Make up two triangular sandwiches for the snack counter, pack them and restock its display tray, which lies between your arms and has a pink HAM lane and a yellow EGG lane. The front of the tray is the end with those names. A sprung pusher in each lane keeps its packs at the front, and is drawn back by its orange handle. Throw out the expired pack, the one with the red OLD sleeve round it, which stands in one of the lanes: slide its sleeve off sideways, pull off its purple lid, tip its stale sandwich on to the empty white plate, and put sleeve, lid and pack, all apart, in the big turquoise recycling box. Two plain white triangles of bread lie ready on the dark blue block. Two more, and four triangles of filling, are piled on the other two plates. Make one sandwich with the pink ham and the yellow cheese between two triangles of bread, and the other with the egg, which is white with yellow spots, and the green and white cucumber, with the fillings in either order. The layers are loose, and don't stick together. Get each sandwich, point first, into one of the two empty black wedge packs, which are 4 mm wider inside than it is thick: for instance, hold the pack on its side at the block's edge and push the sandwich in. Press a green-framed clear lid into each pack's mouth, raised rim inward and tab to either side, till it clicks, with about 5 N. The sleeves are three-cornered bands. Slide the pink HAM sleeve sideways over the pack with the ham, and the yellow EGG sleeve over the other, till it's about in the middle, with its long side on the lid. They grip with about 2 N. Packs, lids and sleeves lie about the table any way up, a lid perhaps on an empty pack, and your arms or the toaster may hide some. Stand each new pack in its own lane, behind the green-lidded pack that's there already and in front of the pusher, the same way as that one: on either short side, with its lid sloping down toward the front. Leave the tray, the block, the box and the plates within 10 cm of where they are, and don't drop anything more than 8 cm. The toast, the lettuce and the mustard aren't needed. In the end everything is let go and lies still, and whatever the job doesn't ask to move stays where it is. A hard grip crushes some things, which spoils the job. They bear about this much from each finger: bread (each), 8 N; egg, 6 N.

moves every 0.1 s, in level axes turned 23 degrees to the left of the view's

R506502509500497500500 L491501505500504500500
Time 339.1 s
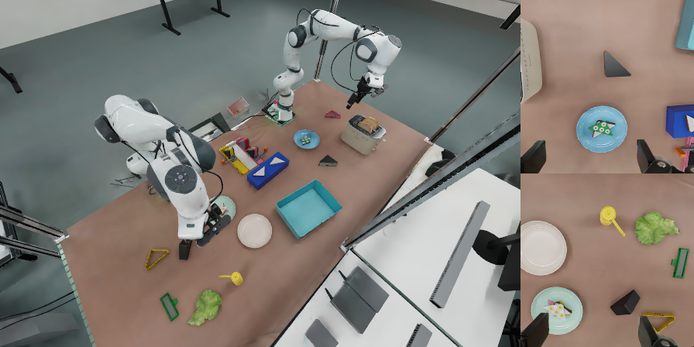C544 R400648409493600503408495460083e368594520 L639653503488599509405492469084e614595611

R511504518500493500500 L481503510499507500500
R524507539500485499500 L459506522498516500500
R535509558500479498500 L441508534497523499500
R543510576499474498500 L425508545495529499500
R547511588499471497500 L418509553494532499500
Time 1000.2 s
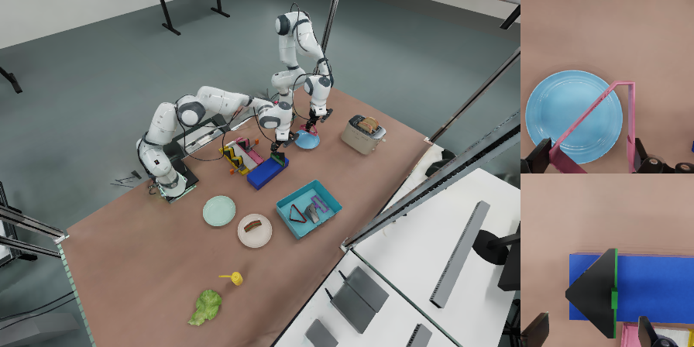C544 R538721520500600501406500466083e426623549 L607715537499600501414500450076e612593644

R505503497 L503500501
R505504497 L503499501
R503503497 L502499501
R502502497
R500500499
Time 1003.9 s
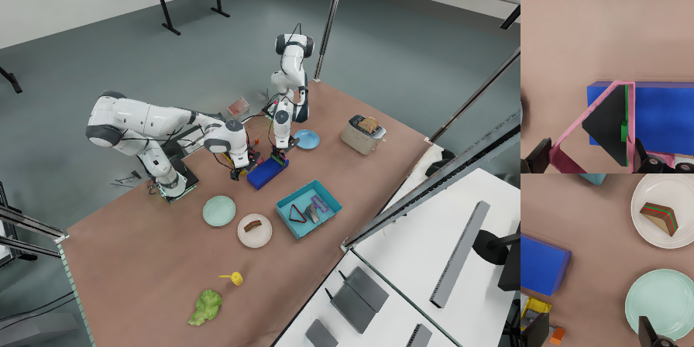C544 R460695483499600499422499438083e353593526 L542718516519597516408523467076e591601597

R497505504 L494518499504500499490
R498503503 L495514500504500499490
L494512500504500499490
L494511500504500500490
R502498500 L494512501504500500490e491507490
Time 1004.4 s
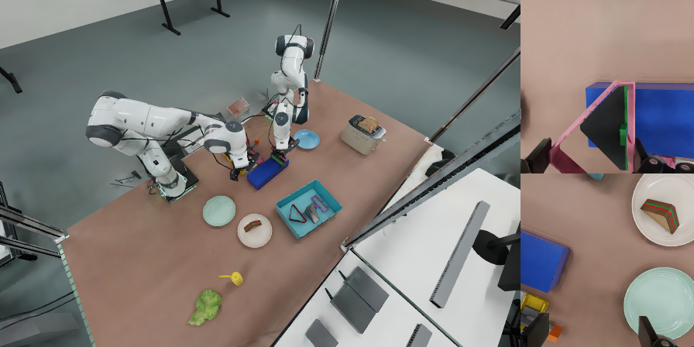C544 R458697484498600500423499436083e352593526 L542719515519597516409524467076e590602595

R502498500 L494512501504500500490e491507490
L494512501503500500490
L493509502503500501490
L495504502
L497500502
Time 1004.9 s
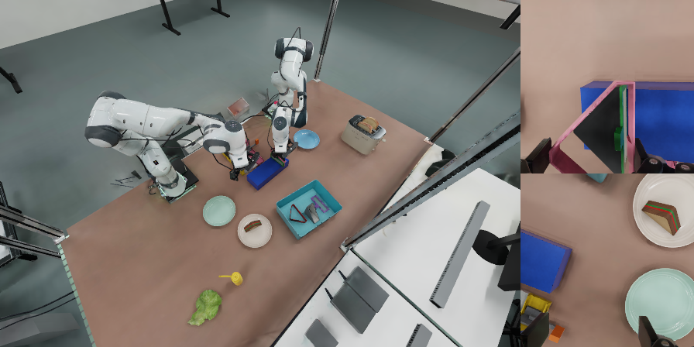C544 R459696484500600500423500436083e352593526 L541723515520596519409526468076e588604592

L500497501
L501496501
L501497502
L501497503
L501497503
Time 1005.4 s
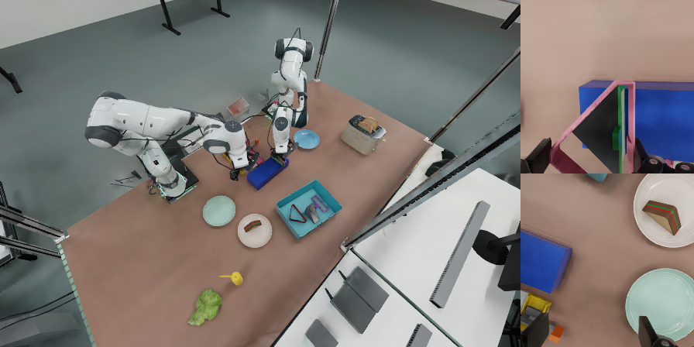C544 R459696484500600500423500436083e352593526 L540723515519596520409525467076e587605592

L502497502
L502497502
L502498502
L502499502
L502500502
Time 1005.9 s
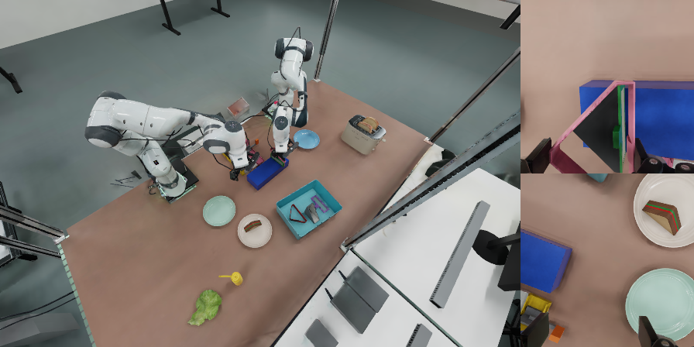C544 R459696484500600500423500436083e352593526 L540722515519596519409525468076e588604593

L502501503
L501501502
L501501502
hold
hold
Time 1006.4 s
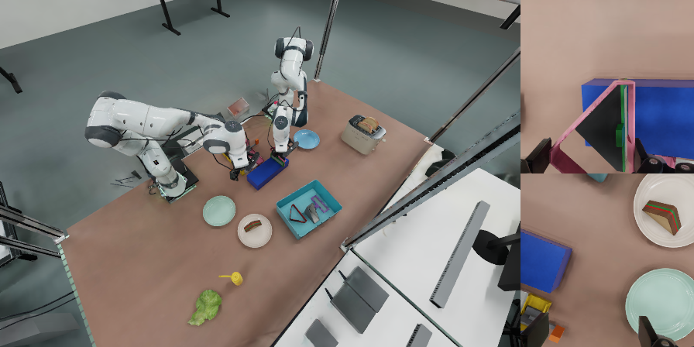C544 R459696484500600500423500436083e352593526 L541722516520596520409525468076e588604593

hold
L499501498
L499501498
L499502498
L498504498
L498507498
L498511499
L498513499
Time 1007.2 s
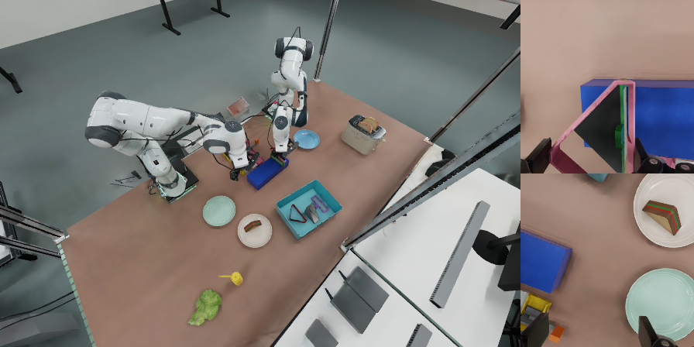C544 R459696484500600500423500436083e352593526 L541723516519596519408525468076e588604593

L497516498501499500490
L498516498
L499516497
L500515497
L501514497
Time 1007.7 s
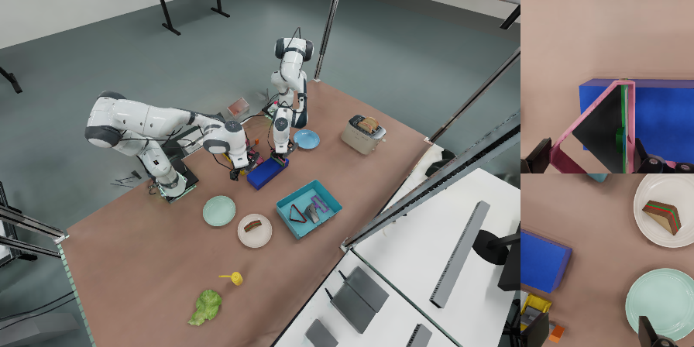C544 R459696484500600500423500436083e352593526 L541726517519596520409525468076e588604592

L501512497
L500511497
L499509497
L498508497
L498507496
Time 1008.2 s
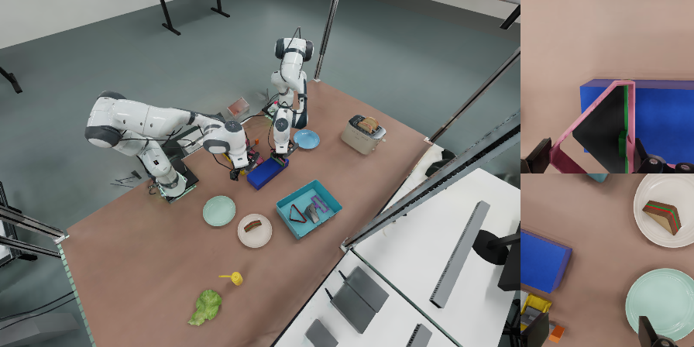C544 R459696484500600500423500436083e352593526 L542727517519596520409525468076e588604592

L498507496
L498506496
L498506496
L498505496
L498503496
L498500496
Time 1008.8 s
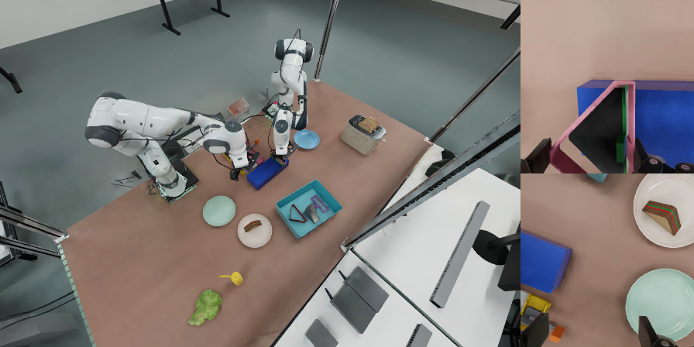C544 R459696484500600500423500436083e352593526 L542730517519596520409525468076e587605591

L499498496
L500498498
L501498499
L501499501
L502499502
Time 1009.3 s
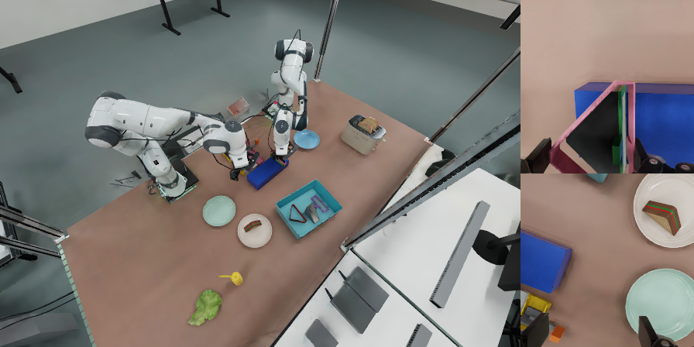C544 R459696484500600500423500436083e352593526 L541729516518596520409524467076e587606591

L501499502
L501499502
L501499502
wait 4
L500500500
L500501501
L501503501
L502504502
L503505502
L503507503
L504507503
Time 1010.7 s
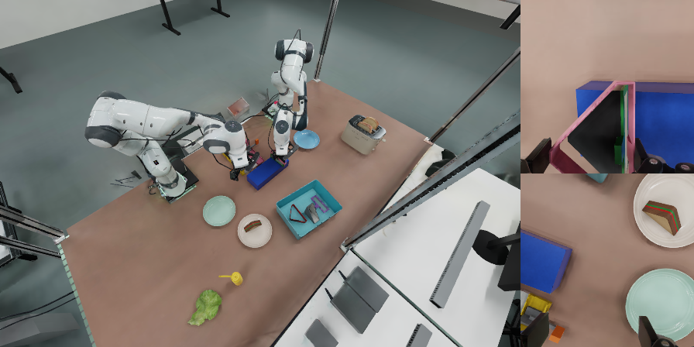C544 R459696484500600500423500436083e352593526 L542729516519596521409525468076e587606590

L505508504
L505507504
L505507504
L504506504
L502506505
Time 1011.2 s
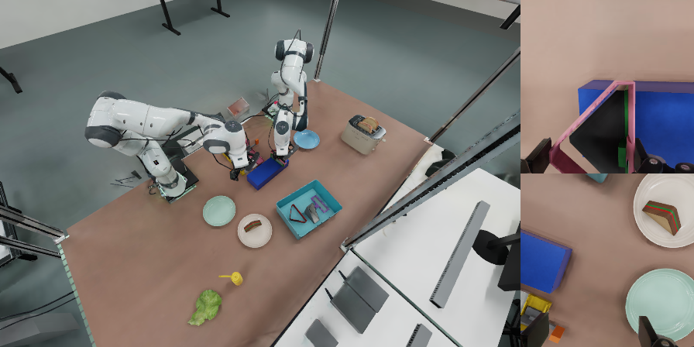C544 R459696484500600500423500436083e352593526 L543730517519596522409526468076e587606590

L501505505
L501505506
L501504506
L501504506
L500504507
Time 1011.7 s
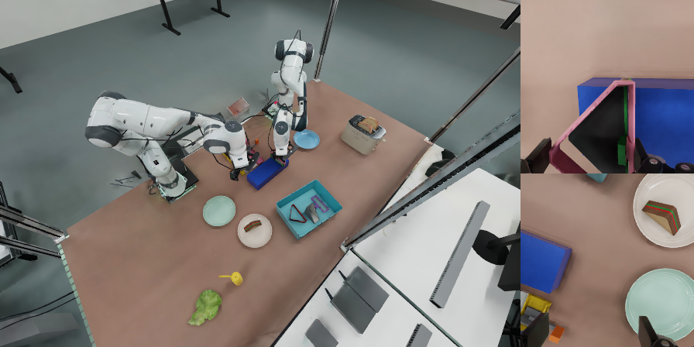C544 R459696484500600500423500436083e352593526 L542731518520596522409526468076e587606590

L500504507
L501504507496500500490
L501504506495500500490
L501504506493500499490
L502503506492500498490
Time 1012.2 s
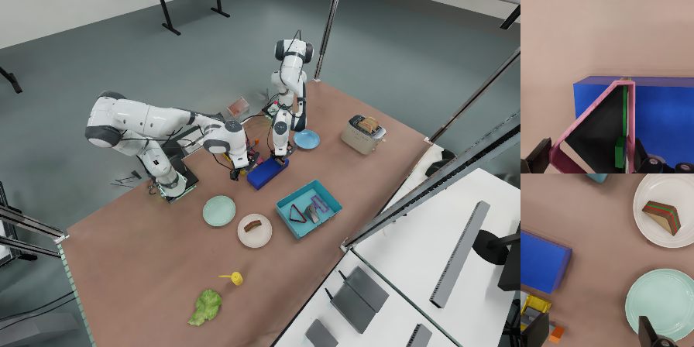C544 R459696484500600500423500436083e352593526 L542733519519596521409525468076e587606591

L503501506491500498490
L504500506491501498490
L504500506492501500490
L505501507492501501490
L505502506492500503490
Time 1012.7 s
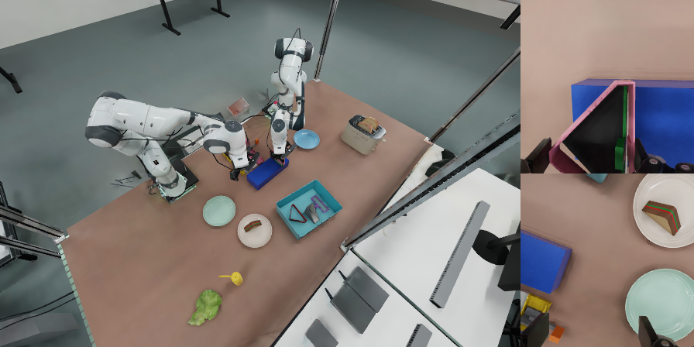C544 R459696484500600500423500436083e352593526 L541733519519597515409523466076e587604593

L506503506493500504490
L506503506493500505490
L506504506494500507490
L506505506495500508490
L506506507495500509490
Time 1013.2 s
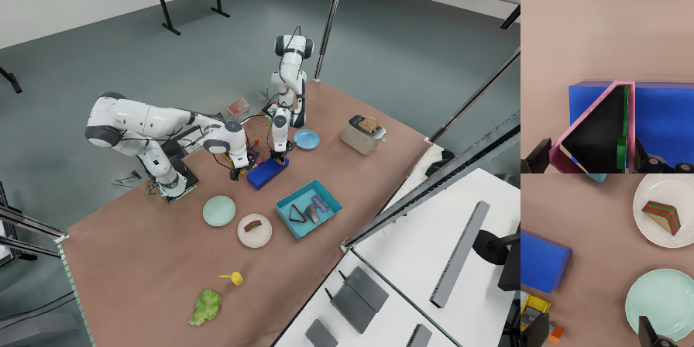C544 R459696484500600500423500436083e352593526 L541734519514598510408517465076e589602596

L506506506495500509490
L506506507496501508490
L505507507496501508490
L505508507496501508490
L505509507496501508490
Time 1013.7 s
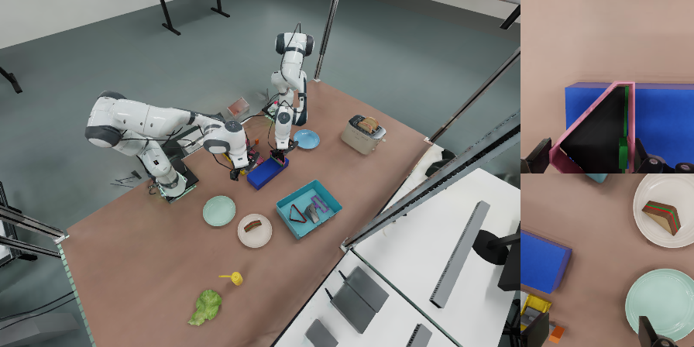C544 R459696484500600500423500436083e352593526 L541734519505600506407507464076e591600598

L504509507496501508490
L504510507497501507490
L504512507497502506490
L503514507498502505490
L503515507498502504490
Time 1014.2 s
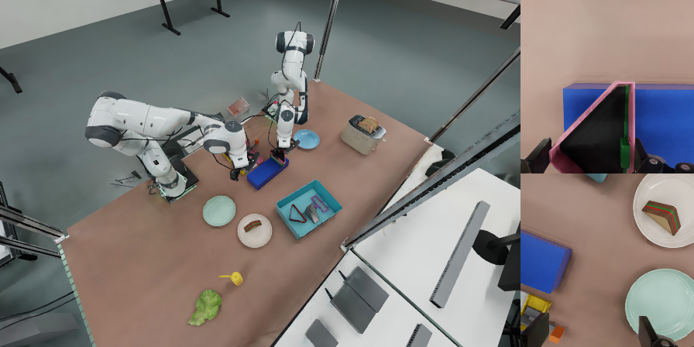C544 R459696484500600500423500436083e352593526 L542734519500600504407502463076e593600600

L502516507499502503490
L503516506
L502513505
L502510504
L502508504
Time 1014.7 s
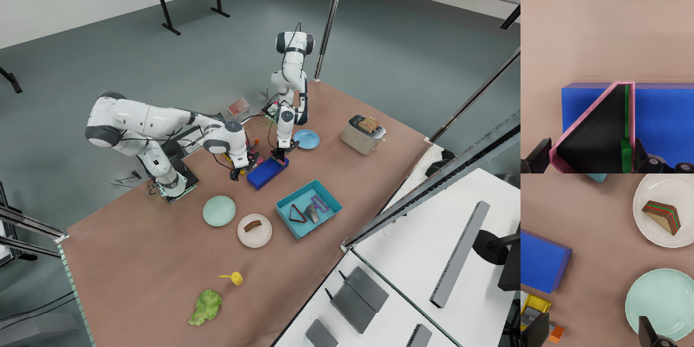C544 R459696484499600500423500436083e352593526 L542736519499600504407501464076e592600599

L502507504
L502507504
L502507504
L501505504
L501503503
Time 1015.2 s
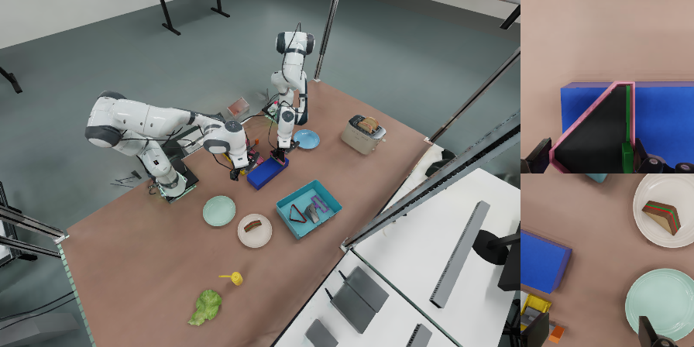C544 R459696484499600500423500436083e352593526 L542738520498600503406499465076e593600599

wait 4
L500500500
L500501500
L500504500
L500506500
L500507500
L500509500
L500509500
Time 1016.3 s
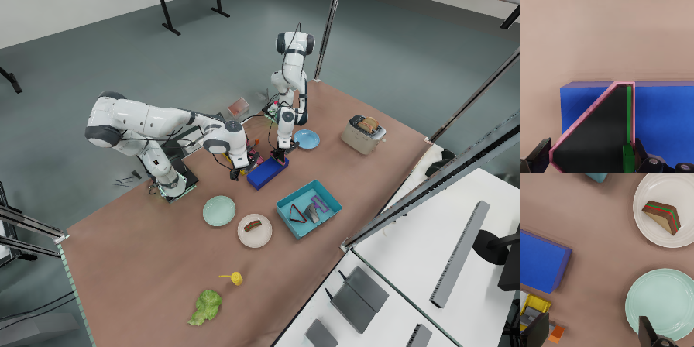C544 R459696484499600500423500436083e352593526 L542739520497600503406499465076e592600599

L500509500
L500508500
L499507499
L499505499
L499505499
L499505499
L499505499
L499504499
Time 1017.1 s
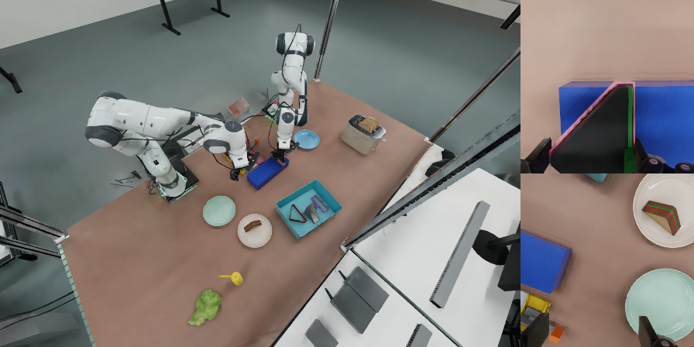C544 R459696484499600500423500436083e352593526 L542741520497600503406499465076e592600598

L499504499
L499503499
L499502499
hold
hold
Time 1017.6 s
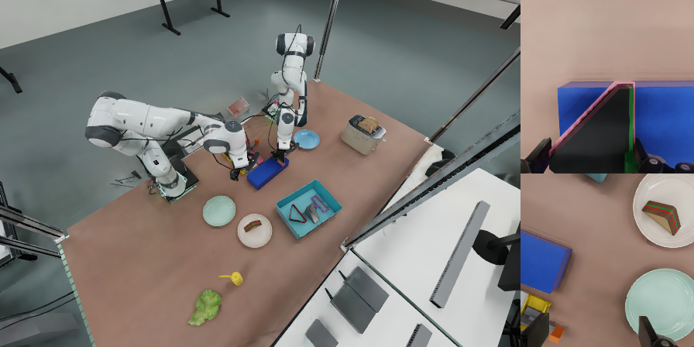C544 R459696484499600500423500436083e352593526 L542742520497600504406499465076e592601597

hold
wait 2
L500498499
L500498499
R510499503501504496486 L500493499
R520498506502508492487 L500489499
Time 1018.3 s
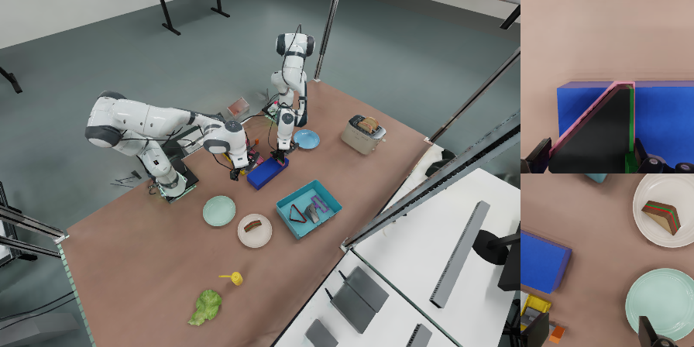C544 R459696484500600500423500437083e352593526 L542742521497600504406499465076e592601597

R543495514505518484487 L500478499
R562493521508525477500 L500468499
R577492527510531471500 L500456499
R583493529511535469500 L501446499
R583494529512537468500 L498441495500496505490
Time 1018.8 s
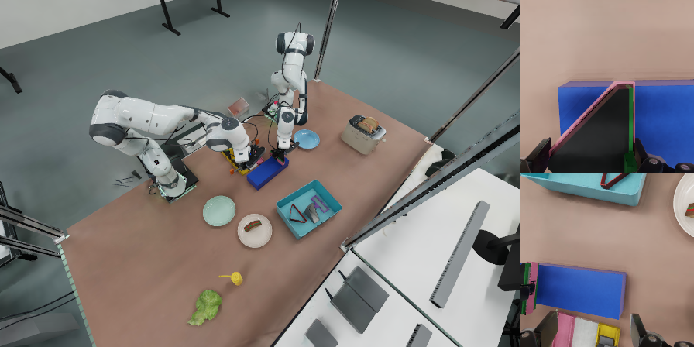C544 R484691491531595503411530466070e356593527 L541736520498600504406499465076e593600599

R581495528512537469500 L494441492502492510490
R567497522510532474500 L485445484507486521490
R554498515508527478500 L481450475510482529490
R533500506506518486500 L477454466512479535490
R517501499504512491500 L474457460513477538490
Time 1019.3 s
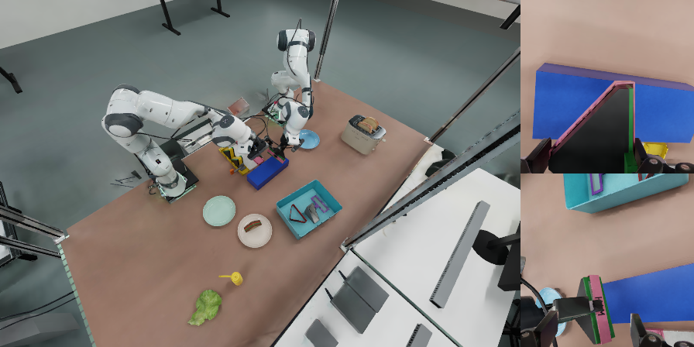C544 R507689500555583498417555498070e367592531 L534723515472596510417481448076e596598602

R505499495503507494500 L469460457514476540490
R501496493502505495500 L465462454514476541490
R500495494502504496500 L466464456513478538490
R499496495502503496500 L468465459511480534490
R499496495502503496500 L475469469508486526490
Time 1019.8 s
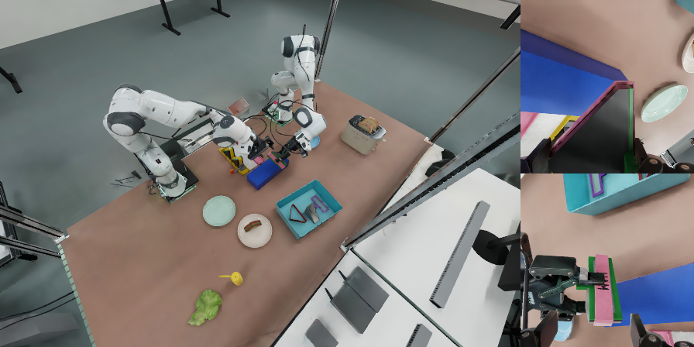C544 R509690500558582496418558503070e369592532 L522713501427568509455461420076e598602592

R498498496501502497500 L482472477504490519490
R497500497 L489475485501495512490
R496501499 L493477490500498509490
R496501499 L496477493499499507490
R496500499 L497478493498499506490
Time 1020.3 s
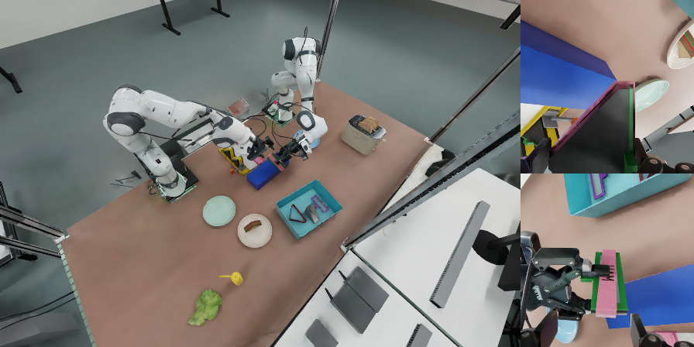C544 R509690499559581496420559505070e369592532 L519711497420560507463461415076e598604589

R497499499 L498480493498499505490
R498498500 L498480494498500505490
R498498501 L499482495498500504490
R498498501 L501487498499500503490
R498498501 L501492500
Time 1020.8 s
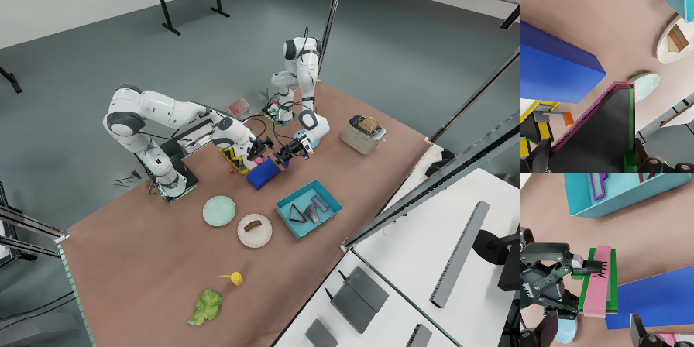C544 R508689499559581496420559504070e369592532 L518707495418556506466458416076e599604588

R499499501 L501496503
L500498504
L500499504
L501500504
L502501503
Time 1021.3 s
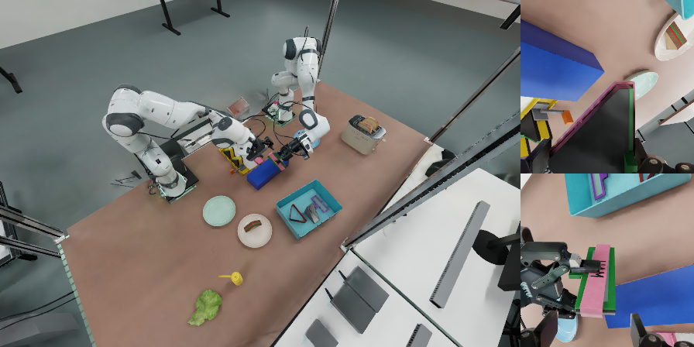C544 R508689499559580496420560504070e368592531 L518706495417556506466458416076e599604589

L502502503
L502502503
L501501502
hold
hold
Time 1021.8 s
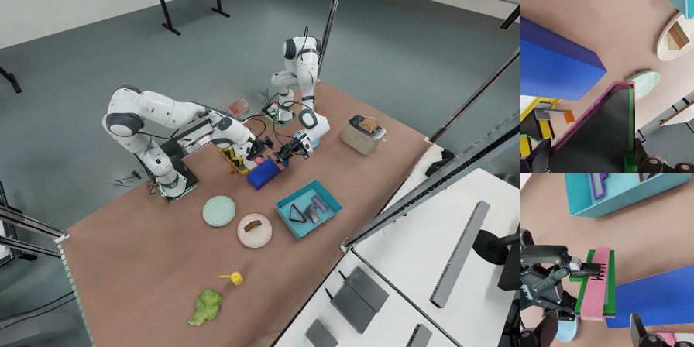C544 R508689499559580496420560504070e368592531 L518706496418556506465458416076e599603589

hold
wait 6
R504505500
R508510500
R516519500
R524528498
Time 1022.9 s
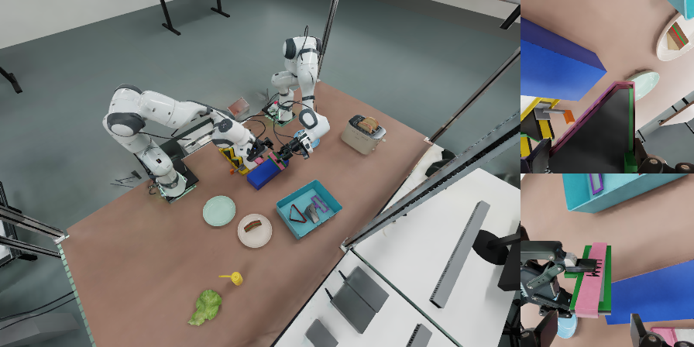C544 R508691500560580499420560505070e369592531 L519706496418556506466458416076e599603590

R528529495497501502500
R531526491494502502500
R528517489494502501500
R521513488494502501500 L497498501
R515507488495502501500 L498498500
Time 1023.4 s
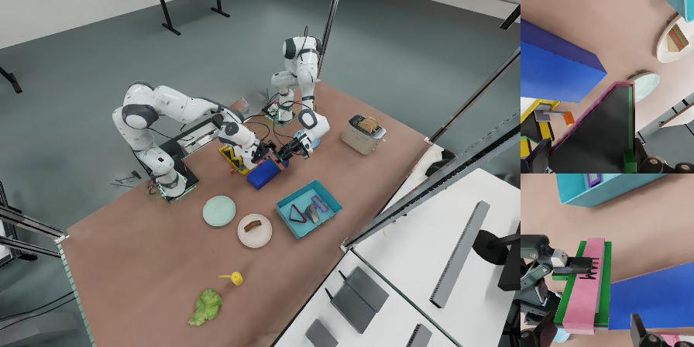C544 R514700501558581499419558504070e381594537 L519707496418557505466458416076e599603590

R512502491496502500500
R510499493497502499500 L501498499
R508498493498502499500 L501498499
R508498493497502499500 L501499499
R508499494497501499500
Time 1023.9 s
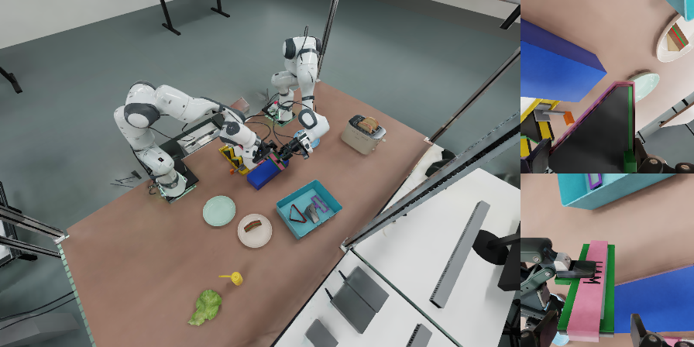C544 R515699500558581498419558504070e383594538 L518707496418557505466458416076e599603590

R506501494497501500460
R504502496498501500460
R502502497499501500460
R500501499500501500460
R499500500500500500460
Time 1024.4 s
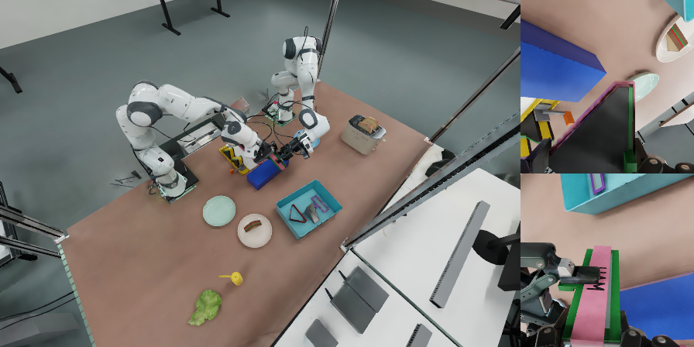C544 R517700499558581496419558503045e385595540 L519706496418557505466458416076e599603590

R499500501500500500460
R498500501500500500460
hold
hold
hold
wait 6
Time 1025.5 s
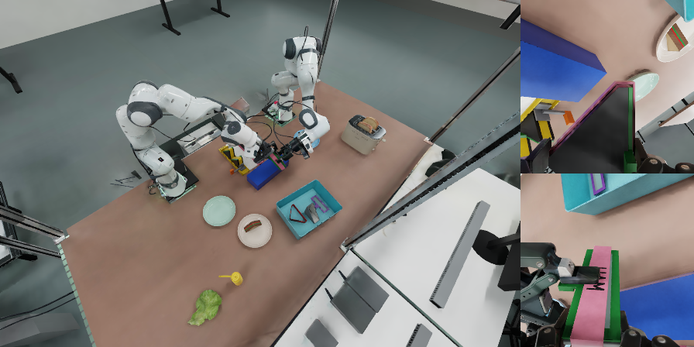C544 R517700499558581495419559504045e385595540 L519707496418556506466458416076e599603590

hold
hold
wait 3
L499499499499500500514
L499499499499500500509
L500499499499500500509
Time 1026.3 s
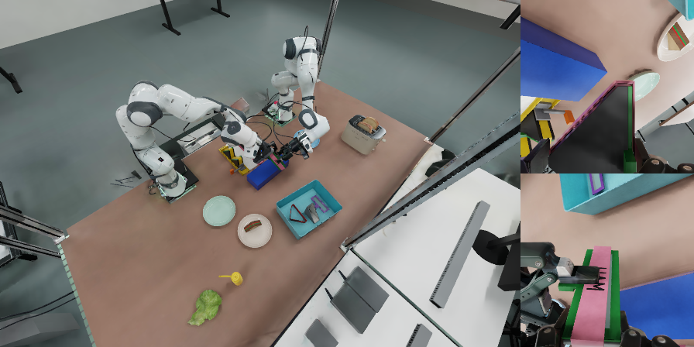C544 R516700499558581495419558504045e385595540 L518706496417556506465458416081e599603589

L500499499499500500507
R502496500 L504503499
R503495501 L506504499
R503495501 L506504499
R503495501 L505504499
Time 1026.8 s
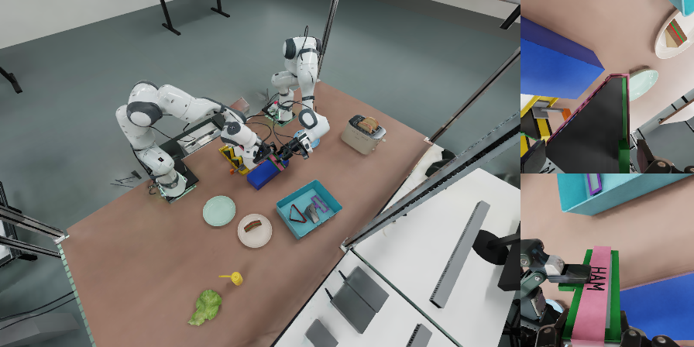C544 R516701498558581495419558504045e385595539 L518705496417556506466458416084e599603589

R503495501 L504504500
R503496501 L503504501
R503497501 L501504502
R502499500 L500503502
L500502501
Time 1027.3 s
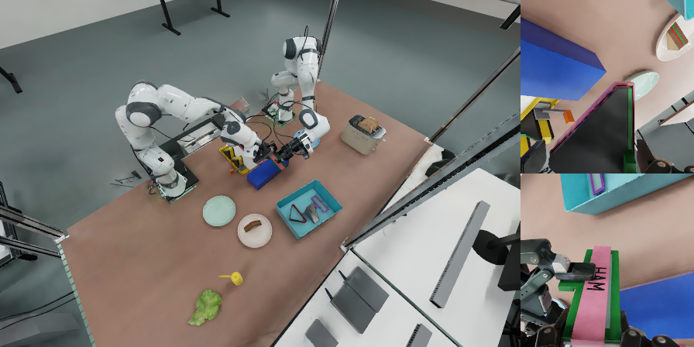C544 R516699499559581495419559504045e384594539 L519706496417556506466458416084e600603589

L501500500
L502498499
L505496499
L508494500
L515488500
L521482500
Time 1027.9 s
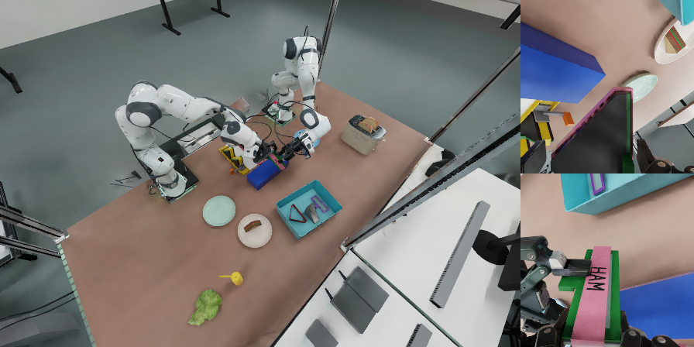C544 R516699499559581495419559504045e384594539 L521706494417556504467458416084e600603590

L532473502
L542467504
R500497502499497502490 L546466506501502499464
R499494504498493503490 L546467507501502498464
R496483509495483507490 L535475508502502498465
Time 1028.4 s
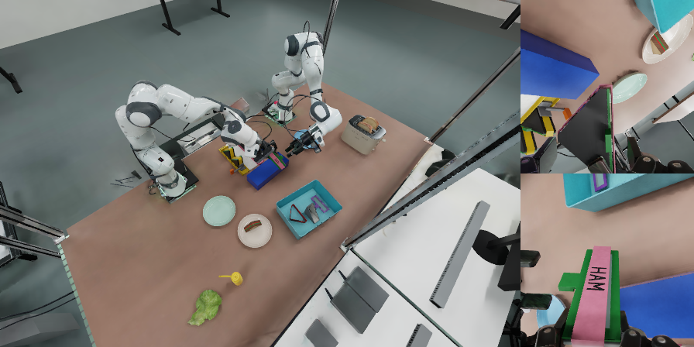C544 R516699500557582497418557497045e384594539 L534695492416555503468455417060e604600594

R492473513493475510490 L524482509503502497481
R488462518492467513490 L514492512504502497500
R486455522491462514490 L508498514504502497500
R485455523490458515490 L515508529505506495500
R485458522488457515490 L525515544506510493500
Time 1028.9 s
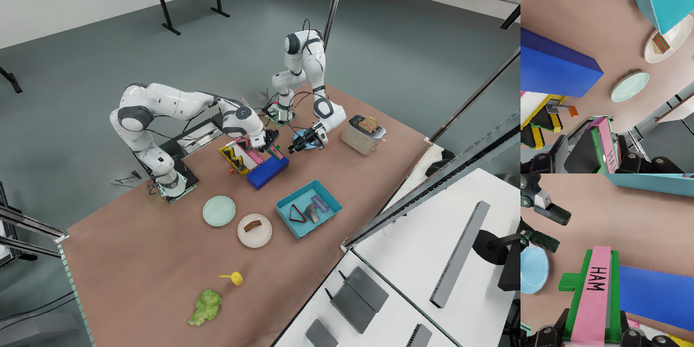C544 R513687508540591510420539454045e378593535 L539694495418556506464457417048e605599597

R486467521486456516490 L533525566507516491500
R488474523485456516490 L538531581507520489500
R490483525484456517490 L528537588507523488500
R493491524483456517490 L517539590506525488500
R496500521483456516490 L501540585506525487500
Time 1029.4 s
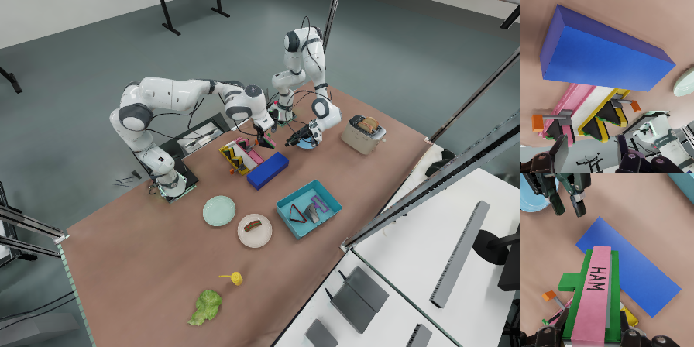C544 R506676518515598512457518412045e378593536 L548708522429564530441470426048e606598601

R499506518483455514490 L488541581506526487500
R500508516487455509490 L476542576506527486500
R500508515491454504490 L470543572505527486500
R498506514495453500490 L465546566505527486500
R494504514499452497490 L462549561506526485500
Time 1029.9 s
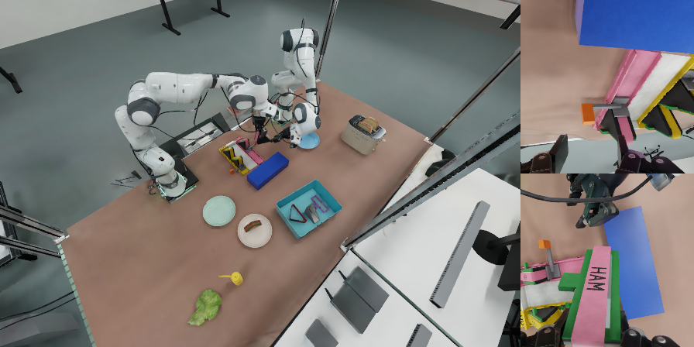C544 R505677526504600507509507401045e384594541 L539721548450569553418482446048e601598601

R492507515501452496490 L462549554506524485500
R489512519503452496490 L463547547506522486500
R487520523506452495490 L471536531505517488500
R486527527508452495490 L479526517503512491500e473518477
R487532528509453494490 L489515502502507493500e482513485
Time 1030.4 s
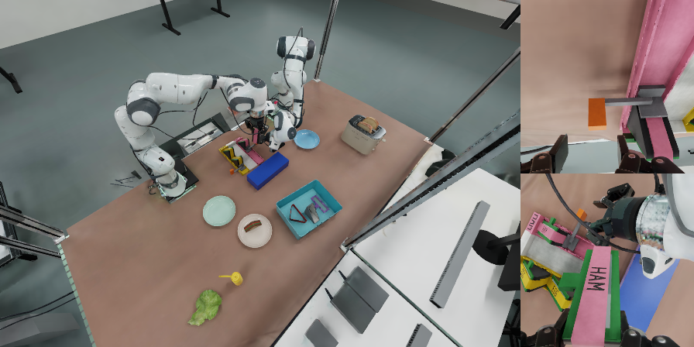C544 R503682531501599511572507431045e384594541 L525737569475569568405496469048e591603593

R489534528509454494490 L497508494500503495500
R491536526509458494490 L502504492500502495500
R493538524508462494490 L504502492500501495500
R495540520507466495490 L504501493500501495500
R497543517505469495490 L503501495500502496500
